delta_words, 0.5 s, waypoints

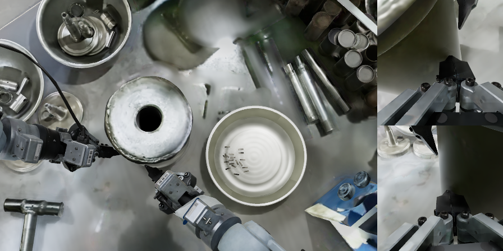R -85 1047 71, -62 58 53, 64 -2 77, 0. L -144 1031 101, 75 66 -4, -22 20 -95, 0. Camera 1160, 0 99 15, 100 0 0

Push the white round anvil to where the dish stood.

R right 12 up 8 away 26 tipaway 2 cw 2 tipright 1 L right 18 up 12 away 20 tipaway 2 ccw 1 tipright 2 open 1
